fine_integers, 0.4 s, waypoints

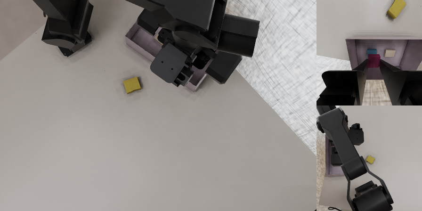R 165 167 63, -3 7 -100, -95 -33 0, 22. Camera 345 -28 1002, -13 9 -99, 57 82 0
16504,16709,6347,-25225,17966,1009,2209

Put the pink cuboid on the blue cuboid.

16492,16663,5570,-25216,18017,1017,1651
